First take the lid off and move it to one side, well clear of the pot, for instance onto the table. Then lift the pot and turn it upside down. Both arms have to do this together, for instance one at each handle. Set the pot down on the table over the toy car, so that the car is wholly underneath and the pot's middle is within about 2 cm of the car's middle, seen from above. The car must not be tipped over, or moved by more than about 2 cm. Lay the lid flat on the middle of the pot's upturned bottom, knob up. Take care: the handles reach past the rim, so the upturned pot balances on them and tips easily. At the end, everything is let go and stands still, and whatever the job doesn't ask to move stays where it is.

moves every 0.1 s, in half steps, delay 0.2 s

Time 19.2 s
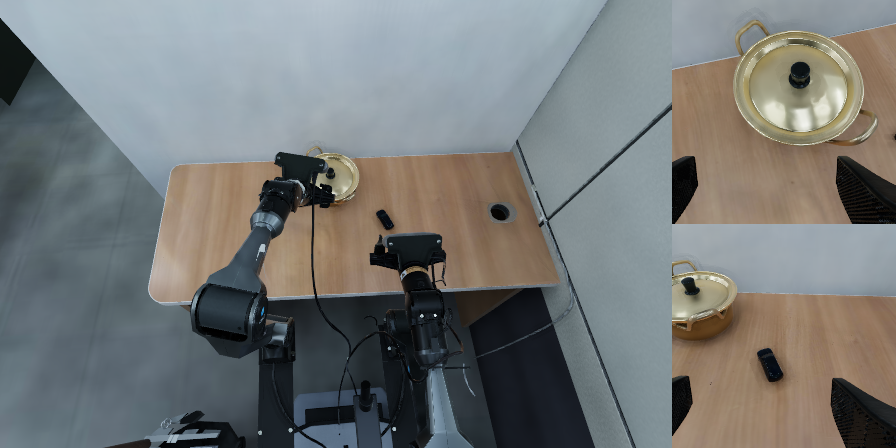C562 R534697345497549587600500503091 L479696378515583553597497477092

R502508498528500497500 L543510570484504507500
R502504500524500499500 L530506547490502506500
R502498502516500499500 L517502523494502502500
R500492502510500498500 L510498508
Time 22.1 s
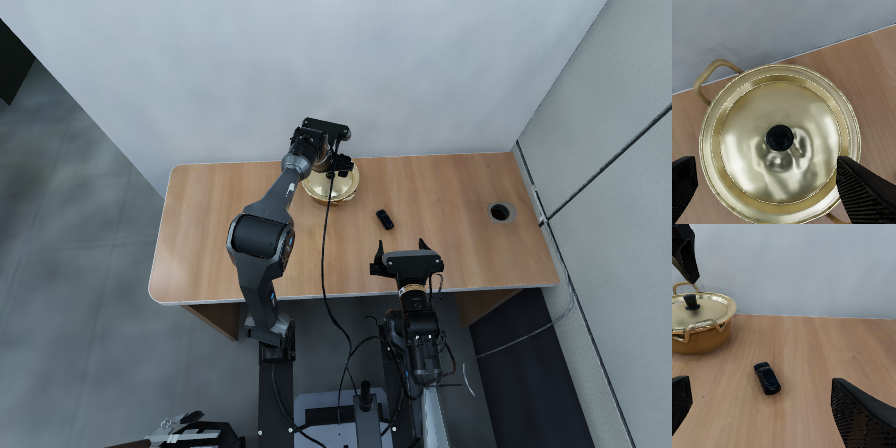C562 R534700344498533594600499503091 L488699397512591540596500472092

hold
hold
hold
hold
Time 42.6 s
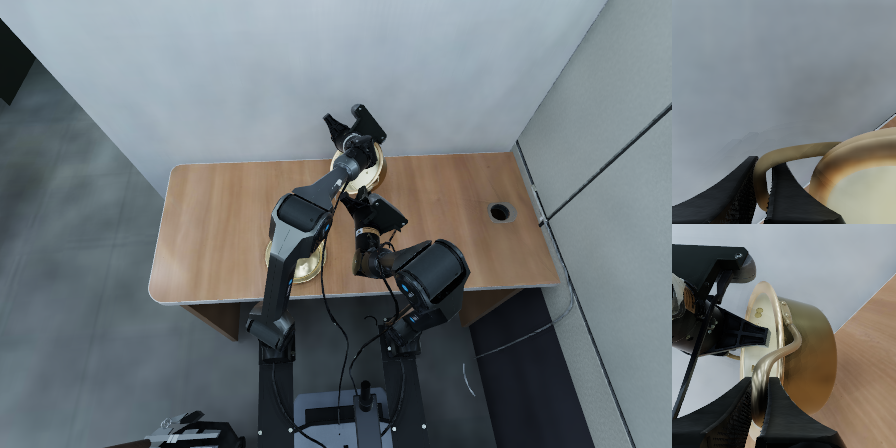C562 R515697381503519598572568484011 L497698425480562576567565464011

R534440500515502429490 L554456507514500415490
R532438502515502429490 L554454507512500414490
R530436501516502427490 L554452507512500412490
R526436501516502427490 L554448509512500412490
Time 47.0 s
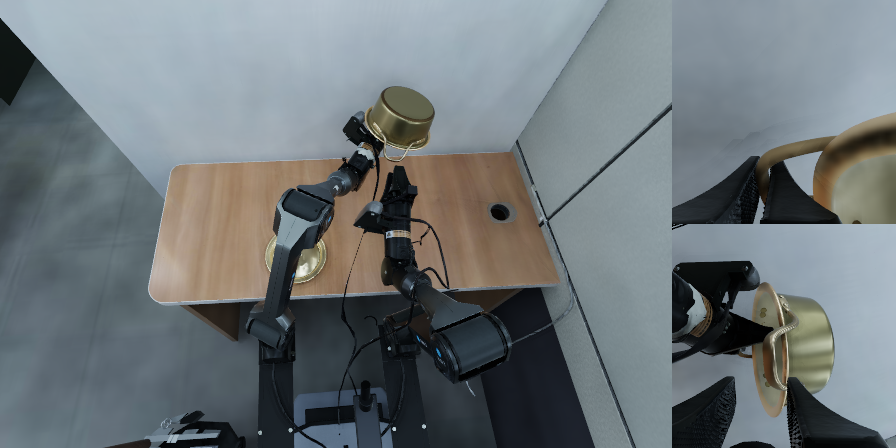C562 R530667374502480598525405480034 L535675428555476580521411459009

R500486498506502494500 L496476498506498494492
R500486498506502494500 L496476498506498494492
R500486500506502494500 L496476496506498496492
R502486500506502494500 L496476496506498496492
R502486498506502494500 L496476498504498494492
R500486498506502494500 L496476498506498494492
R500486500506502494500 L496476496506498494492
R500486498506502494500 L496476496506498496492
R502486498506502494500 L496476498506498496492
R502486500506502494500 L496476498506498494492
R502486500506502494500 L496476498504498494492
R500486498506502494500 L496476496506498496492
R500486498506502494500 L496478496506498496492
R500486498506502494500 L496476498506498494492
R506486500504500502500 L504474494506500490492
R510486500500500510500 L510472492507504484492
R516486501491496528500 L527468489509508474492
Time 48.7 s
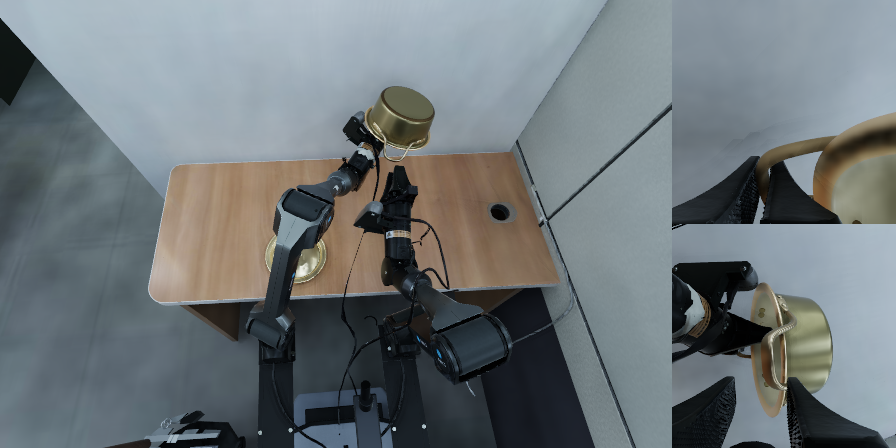C562 R530667374502480598525405480034 L535675428555476580521411459009

R522484501482494539500 L541466488512512465492
R530484501476496551507 L551466488512514465492
R532486502471496555507 L555466491514514467492
R532488502465500556515 L552468495513510473492
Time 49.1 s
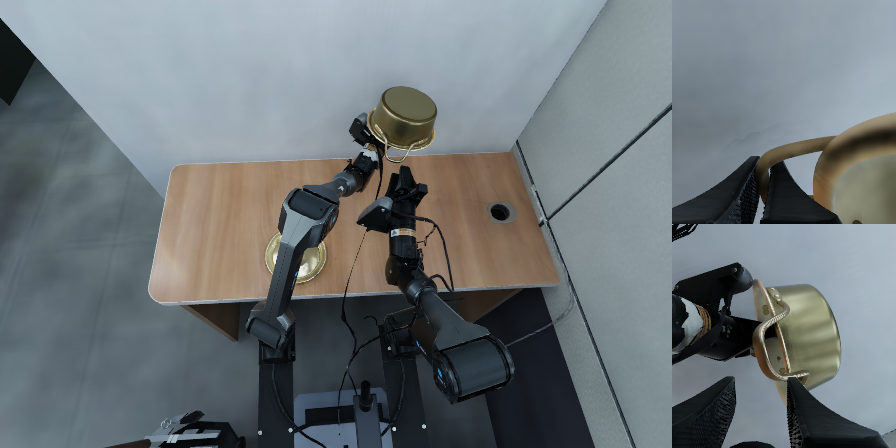C562 R533667374503489599542410488036 L540674427556468577509410456009

R534488500461504556512 L550472496513506479492
R534486498457510554518 L550476496513504483492
R538484498455516556513 L550480496515502487492
R534484500455520554519 L548484494514498491492
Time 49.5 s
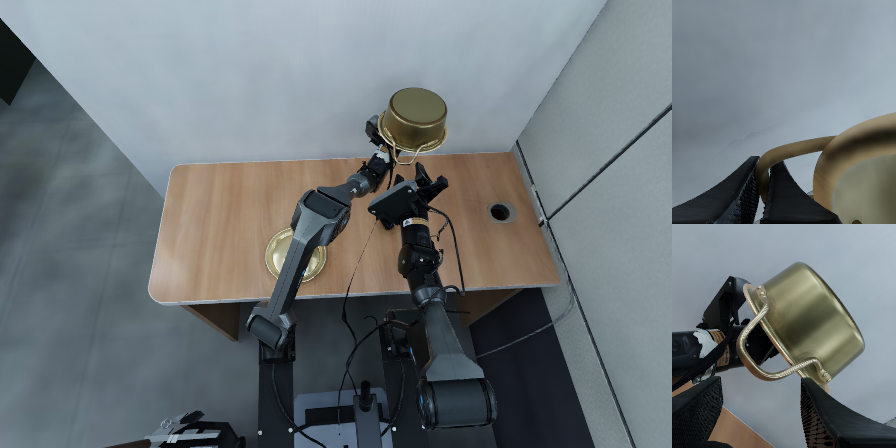C562 R538668374505512599570429505054 L550673427556458571495412452009

R530486499466520538513 L530484493512496495492
R538490500460526538507 L530484491512496495492
R544496504454532544513 L530482491514494499492
R544496506447536554512 L534482492514490503492
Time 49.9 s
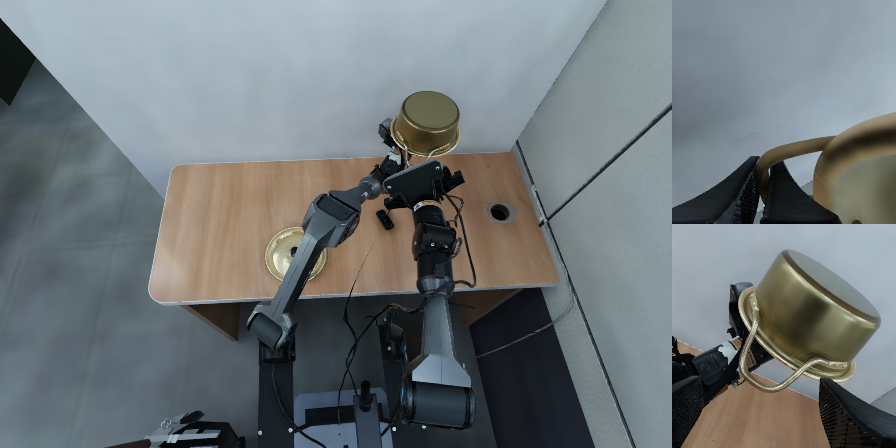C562 R542666373506534594588454511075 L558674427556454569492414449009

R540500508445542557510 L533482488516488509492
R538506510445544555505 L531482487515486513492
R531508512452542548500 L518484493512488511492
R529508511458538540500 L508486496508492504492
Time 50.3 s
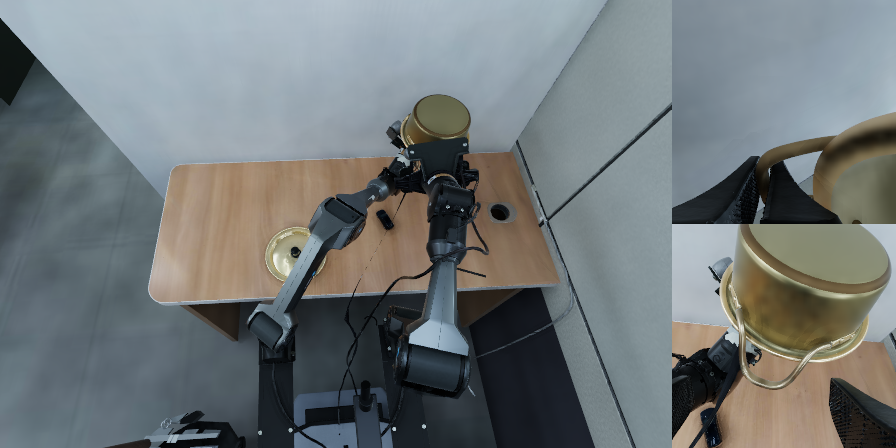C562 R549668373509566574599488499089 L564674426556451567496418443009

R522504509471528527500 L500486500504494500492
R518500507479518517500 L496486500
R512496507490508506500 L496484500
R510492506 L498484500
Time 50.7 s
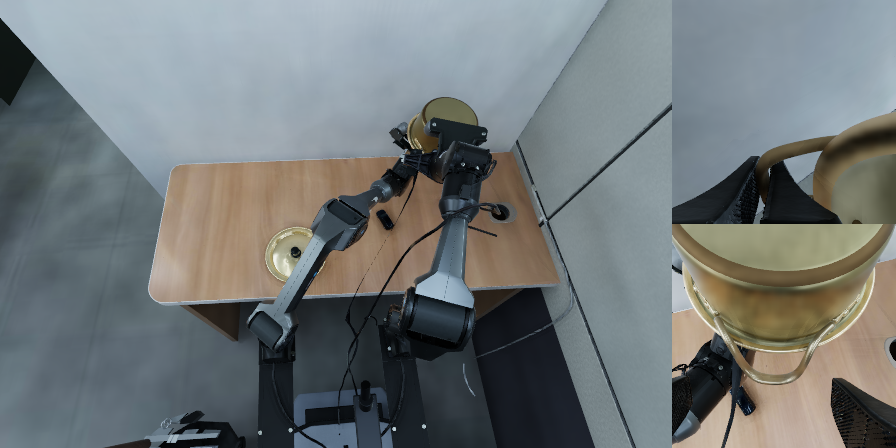C562 R552671374505584554597509477091 L566674425556451566501420440009

R508492506 L498484498
R508490506 L498484498
R508490508504498496500 L498486498
R508490508504498496500 L498486498
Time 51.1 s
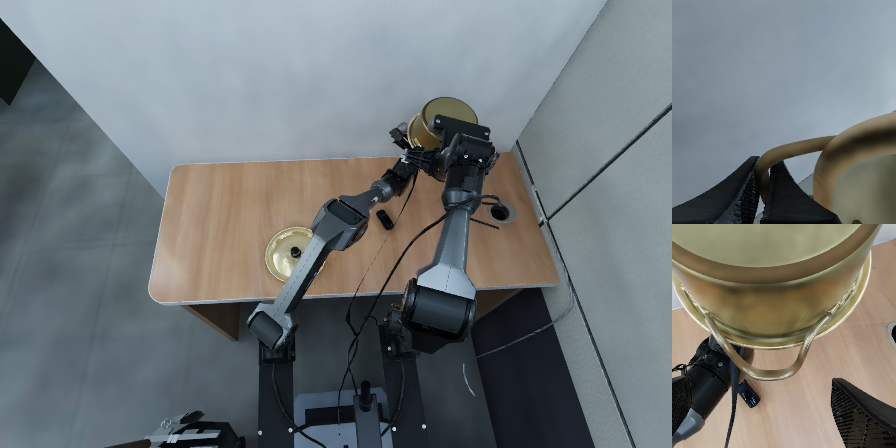C562 R552671373504586550596511473091 L566674425556450567501420440009

R508490508504496494500 L498484498
R510490508504496494500 L498484498
R510490508504496494500 L498484498
R510490508504498494500 L498486498
R508490508504496494500 L498486498
R508490508504496496500 L498486498
R508490508504496496500 L498486498
R508490508504496494500 L500486498
R508492508504496494500 L500486498
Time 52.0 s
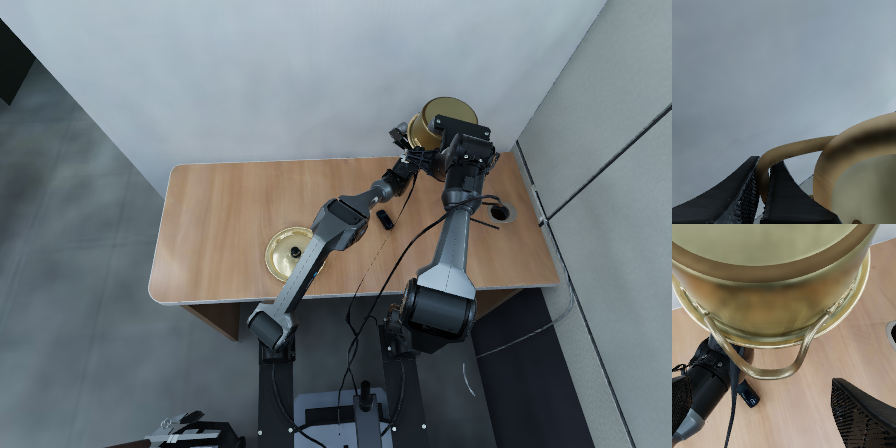C562 R552671373504586550596511473091 L565674426555450567502420440009

R508490508504496494500 L500488498
R508490508504496494500 L500488498
R508490508504496494500 L498490498
R508490508504496494500 L498490498
R508490508504496494500 L498490498
R506492508502496494500 L498490498
R506494506 L498490498
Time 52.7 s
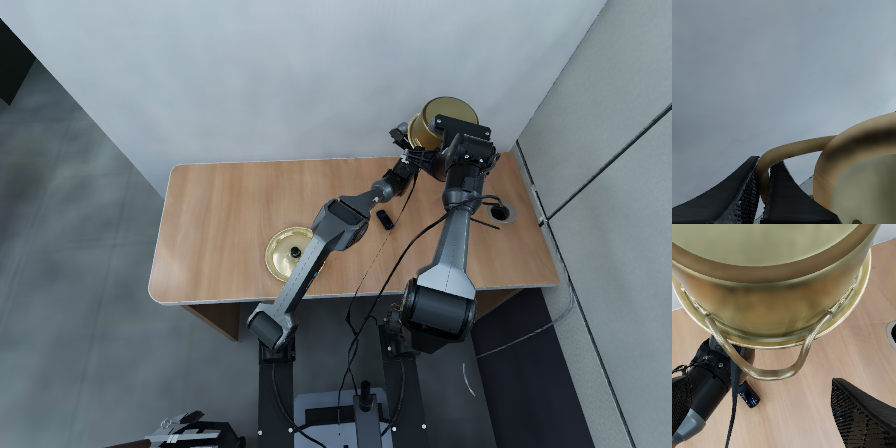C562 R552671373504586551596511473091 L566673425555450567502420440009

R504496504 L500490498
R504498502 L500492498
R504498502 L500496498
R504498502
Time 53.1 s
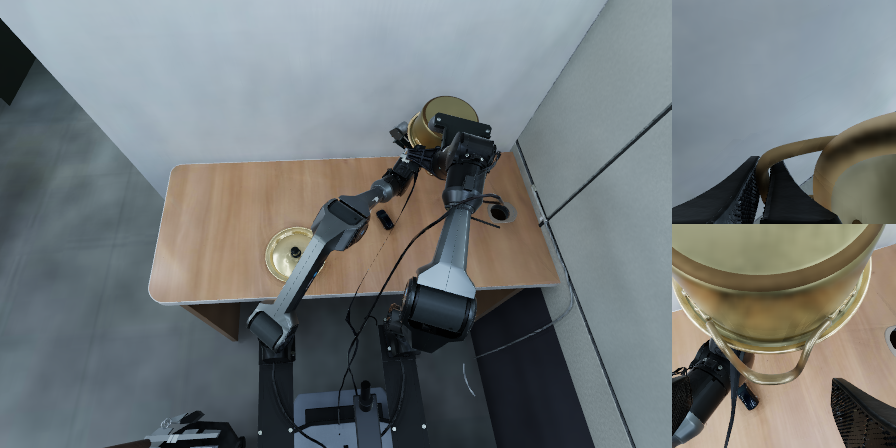C562 R553670374504586551596510474091 L565673425555450567502421439009

R504498502
R504498502
hold
R504508506
R506516510
R507524516502500496500
R507532518
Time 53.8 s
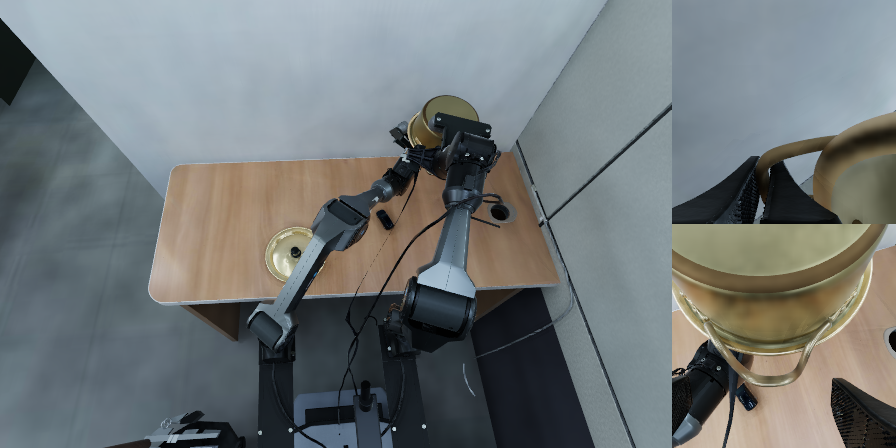C562 R553670374505586551596510475091 L565672425554449567502421439009

R505532518
R501530516
R499524514
R498518510
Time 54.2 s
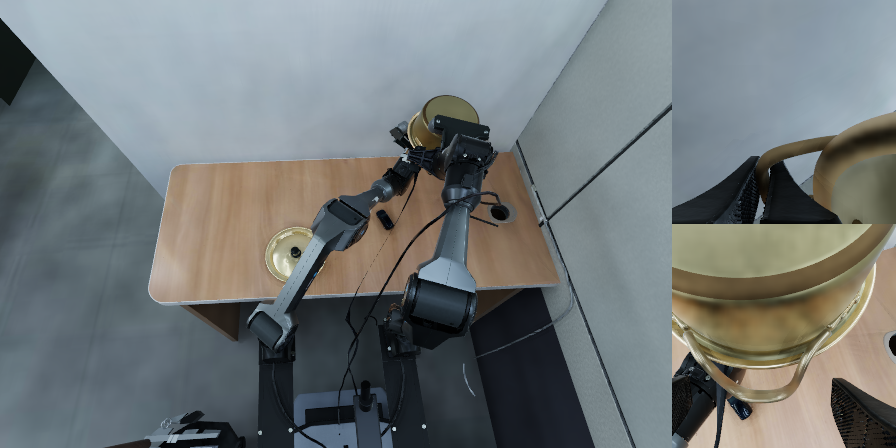C562 R554674377506585552596509474091 L565672425554449567502421439009

R498512506
R496508504
R496506502
R496506502
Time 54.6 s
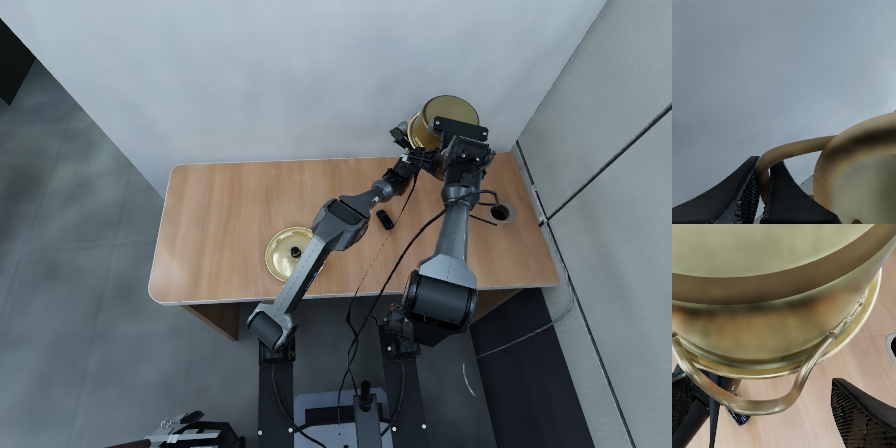C562 R555676378507585552596508474091 L565672425554450567502421439009

R496506502
R496506502
R496506502
R498506500
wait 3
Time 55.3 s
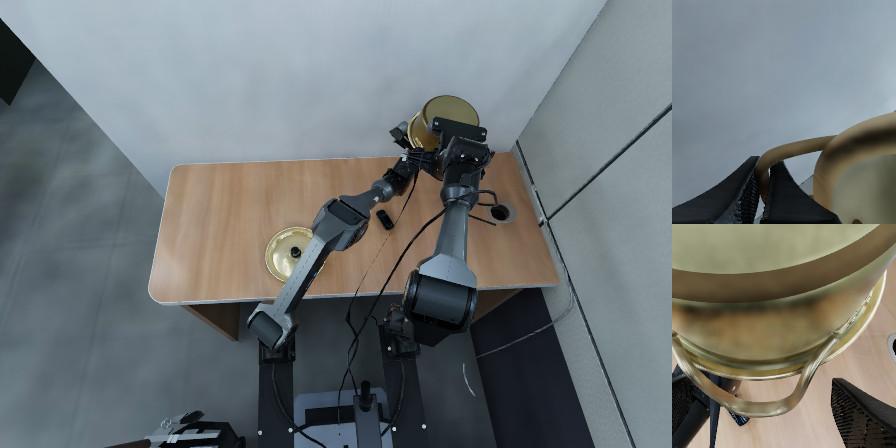C562 R555677379506585552596508474091 L565672425554450567502421439009

hold
R498500500500500500460
R500498500500500500460
R500498500500500500460
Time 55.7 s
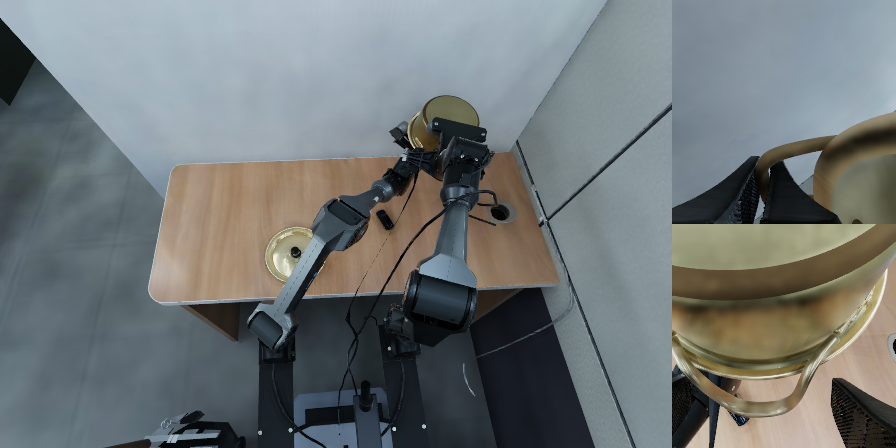C562 R555677379506585552596508475091 L565672425554450567502421439009

R500498500500500500460
R500498500500500500460
R500498500500500500460
R500498500500500500460
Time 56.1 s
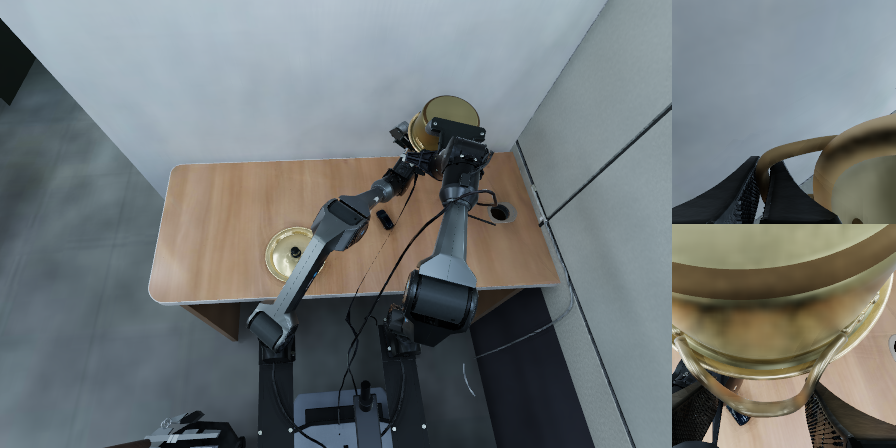C562 R554677379506585552597508475057 L566672425554450567502421439009

R502500500
R502500500
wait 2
L500500500500500500515
L500500502500500500515
L500500500500500500512
hold
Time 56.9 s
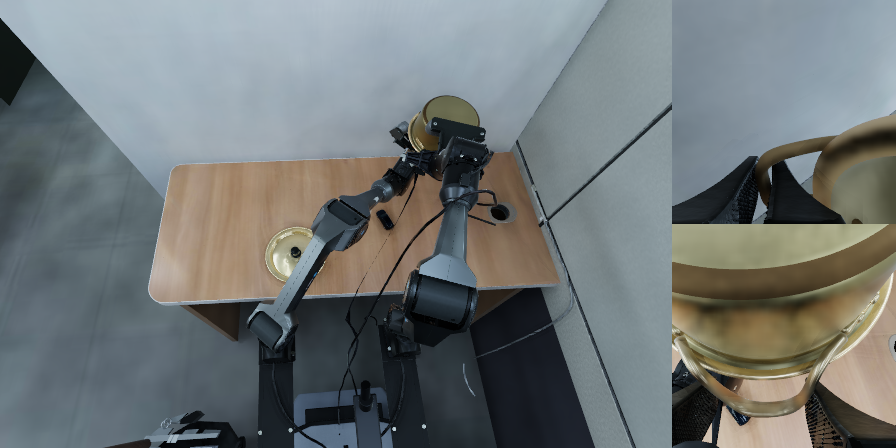C562 R554677379506585552597508475057 L565672425554450567501421439017

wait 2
L498506498
L496508494
L489516483
L481524475500500504500
R498498496498498498490 L473540469495496516500
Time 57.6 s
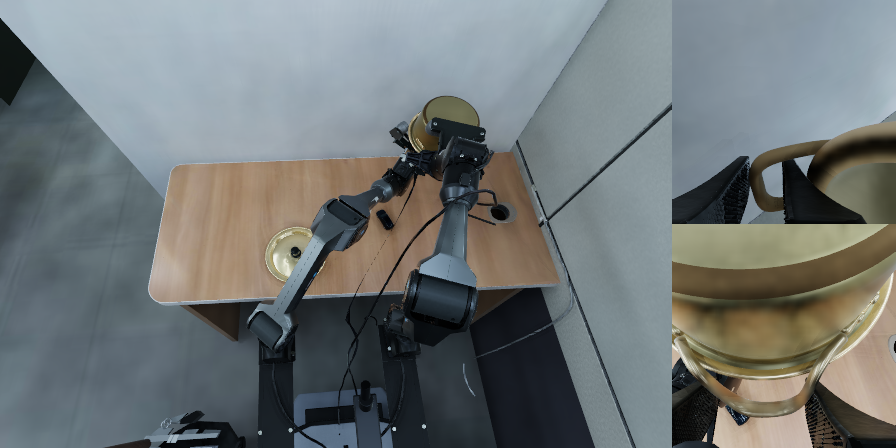C562 R554677379506585552597508475057 L565672425554449567500420440023

R496498492498496496490 L467550468493492526500
R495500484496492492490 L458558468496484546500
R491500478494490490490 L451562470501480558500
R487502469496490490490 L442568467504478572500
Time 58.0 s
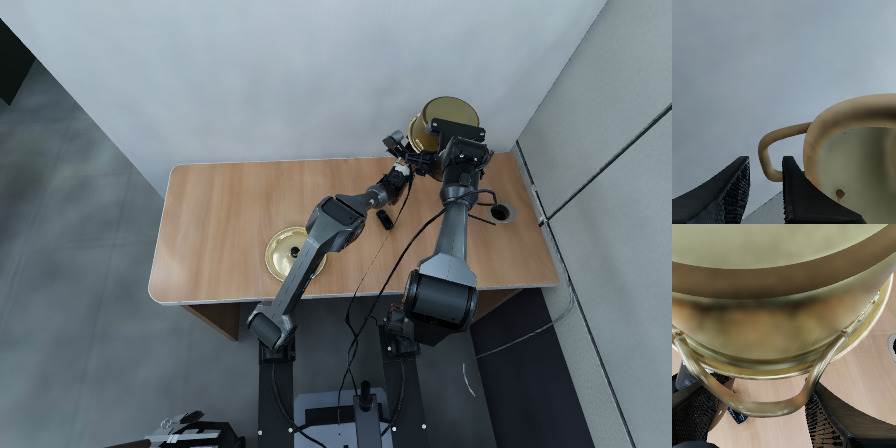C562 R554678378506586551597507476057 L560677419556456570508419442023

R486504465496494492490 L436574467506478580500
R484510463496496494490 L428582458502480586512
R484516461496498496490 L422584452500484590512
R480528459496498498490 L411584442492488590524
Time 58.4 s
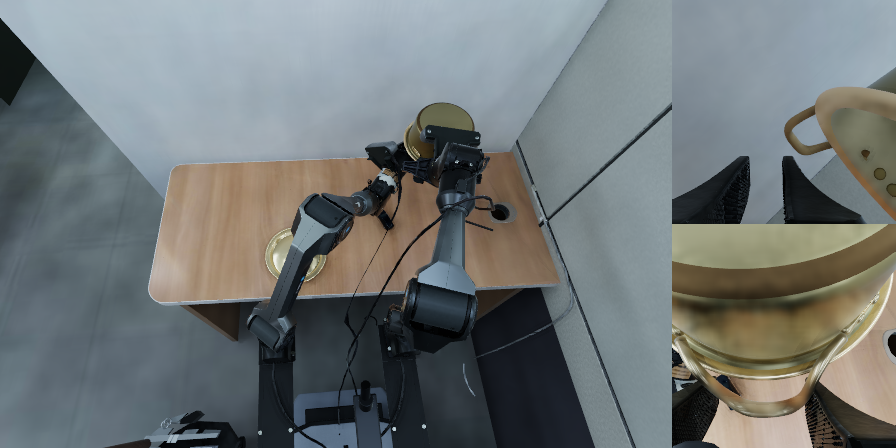C562 R553679374508587549598502481057 L550684412561475576543430443026

R476538459498498498490 L403582433486492589518
R472548461500494498490 L396578425478494581527
R472552467502492498490 L392576419474496577519
R471556469504490498490 L388574412469496567526
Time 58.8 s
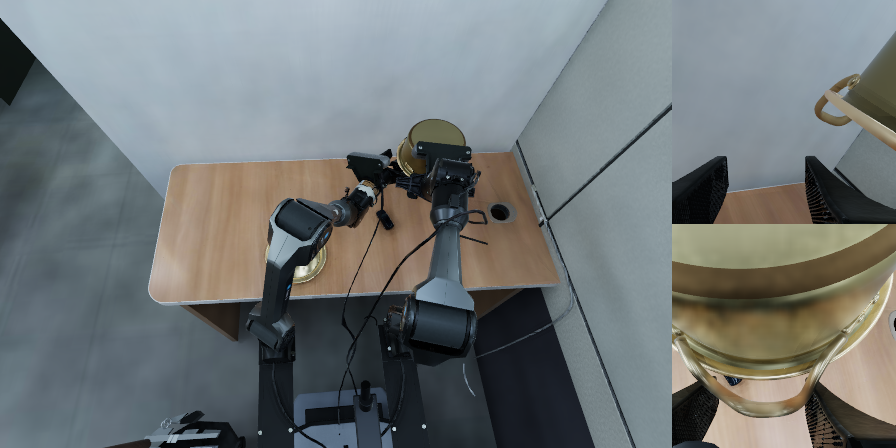C562 R549685366508589545599500483056 L535694402560507580573455449056

R469560470502486498490 L386568408465494560518
R467566470502482496490 L386562408462492550514
R467568474504480498490 L386562406458492546506
R471564481506480498490 L396558413460490538500
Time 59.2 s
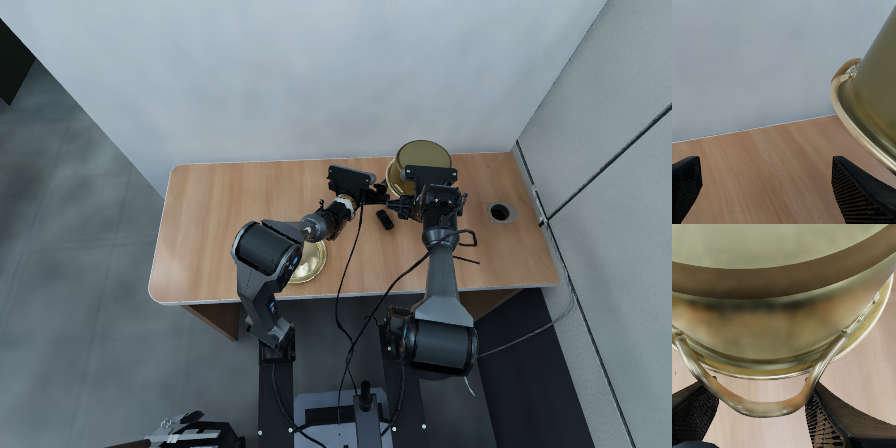C562 R544696359506590544599499489056 L517701387550538578586477455087

R473556487506480500490 L406554419462492532500
R478538493506484500490 L431544441471494523500
R484522499506490500490 L450536456475494515500
R490506504508494500490 L473526475484498509500
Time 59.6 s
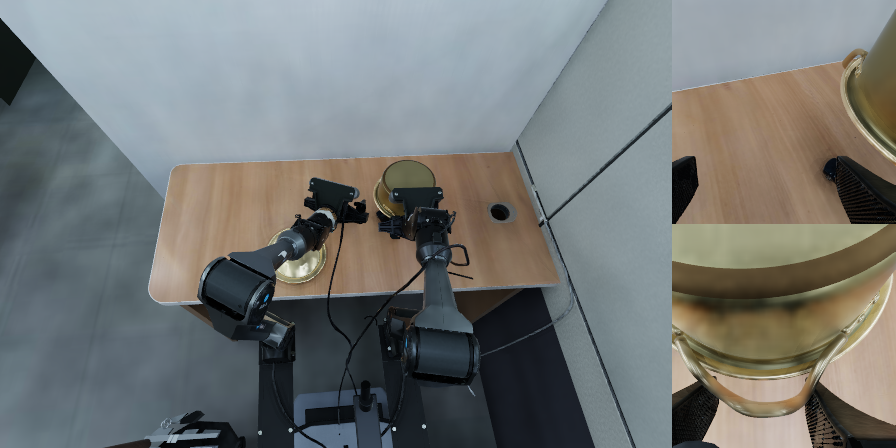C562 R540708354502590543600498500056 L501706374537559571592487463091

R494498506506498500490 L485520485490498508500
R496494506506500500490 L492518490492498504500
R498494506 L494518492494500504500
R498494506 L494518492494500504500
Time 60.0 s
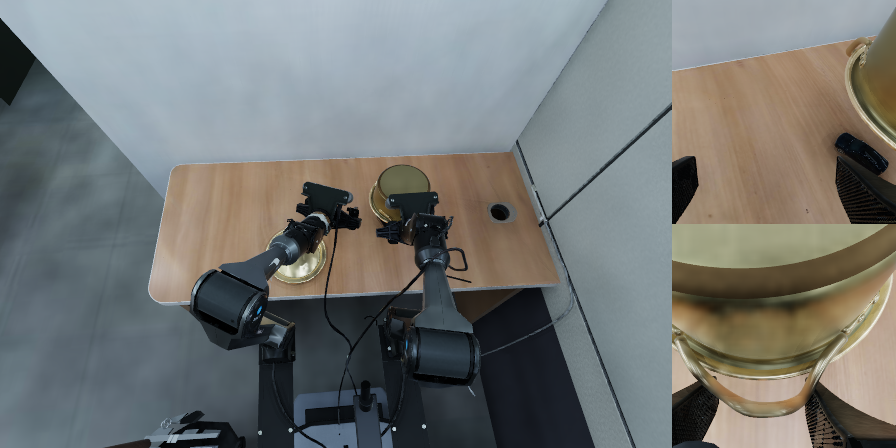C562 R539710354500590544600498504056 L497707371534564568593488465091

R498494506 L494518492494500504500
R498494506 L494518494494500504500
R498494506 L496516494494500504500
R498494506 L496516494494500504500
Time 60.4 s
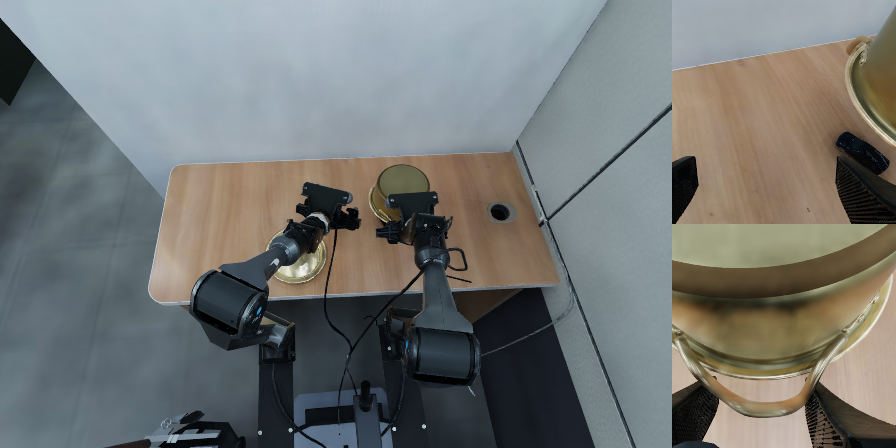C562 R539710354500590544600498504056 L497707371534565568593488465091

R498496504 L496516494494500502500
R498496504 L496516494494500502500
R498496504 L496516494494500502500
R500496502 L496516494494500504500
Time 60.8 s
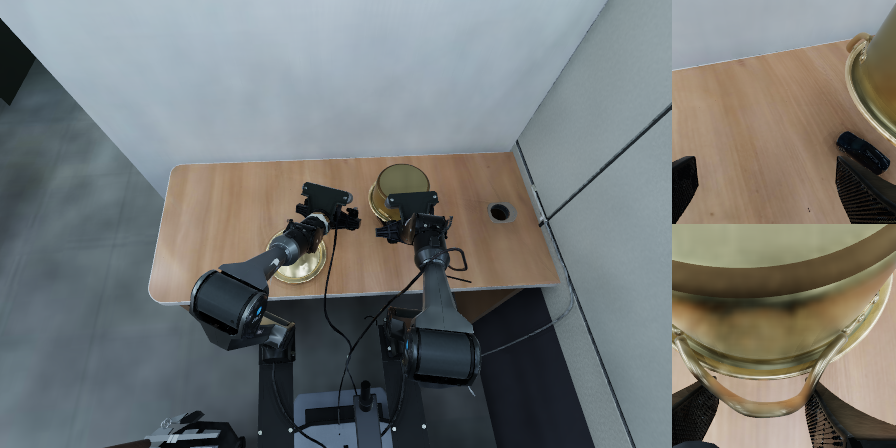C562 R539710354500590544600498504056 L497707371534565568593489465091

R500496502 L496516494494500504500
R500496502 L496516494494500504500
R500498502 L496516494494500504500
R500498502 L496516494494500504500
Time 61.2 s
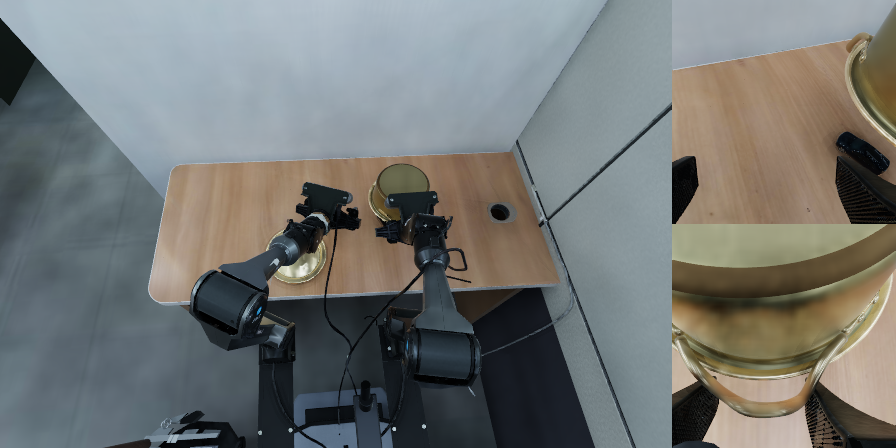C562 R539710354500589545600498504056 L497707371534565568593488465091

R500498504 L496516494494500502500
R500496504 L496516494494500502500
R498496504 L496516494494500502500
R500496504 L496516494494500504500
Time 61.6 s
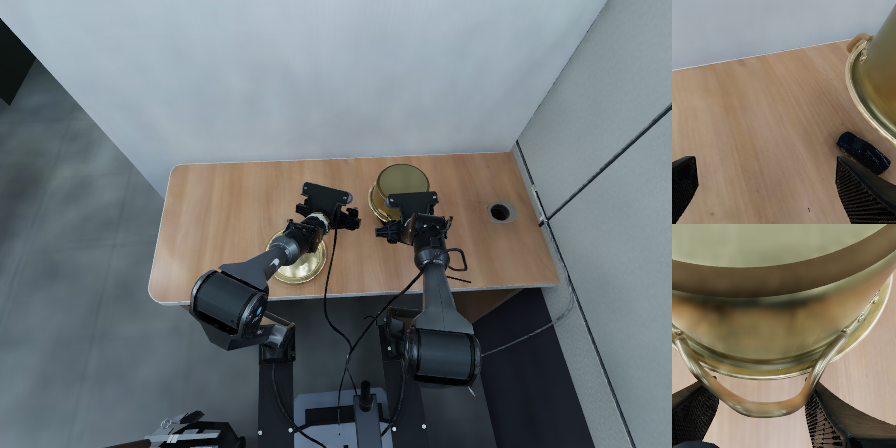C562 R539710354500589545600498504056 L497707371534565568593489465091

R500496502 L496516494494500504500
R500496504 L496516494494500504500
R500496504 L496516494494500504500
R500496504 L496516494494500502500
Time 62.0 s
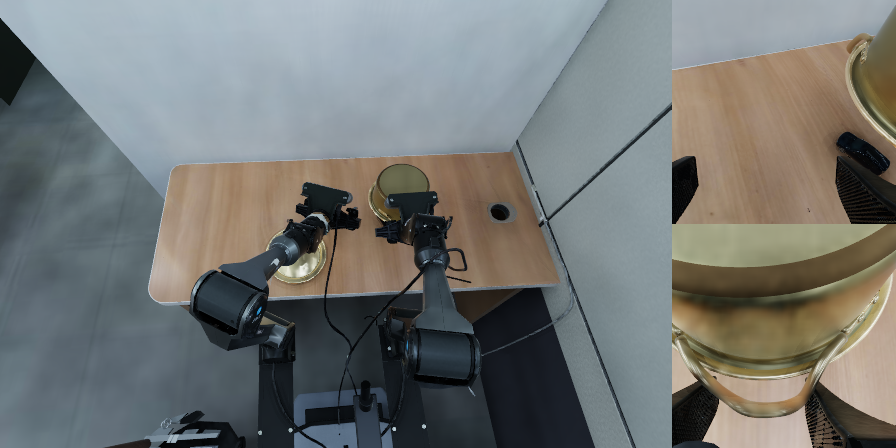C562 R539710354500589545600498504056 L497707371534565568593488465091

R500496504 L496516494494500502500
R500496504 L496516494494500502500
R496500502504500502490 L485520483490498506500
R494504500 L473522473486498509500
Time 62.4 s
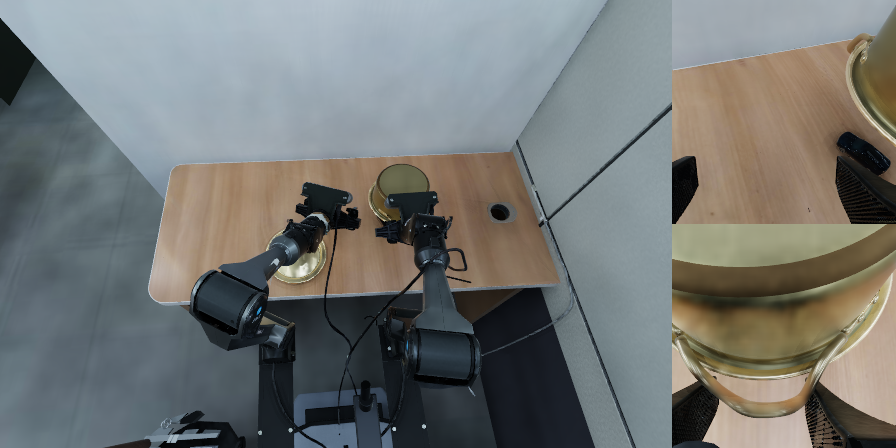C562 R539710354500589545600498504056 L497707371534565568593488465091

R488520495504494502490 L443532445475494517500
R484534491502490502490 L418540420465490522500
R480560491502484502490 L401548403459486526500
R480578495502482504490 L393550395455482526500
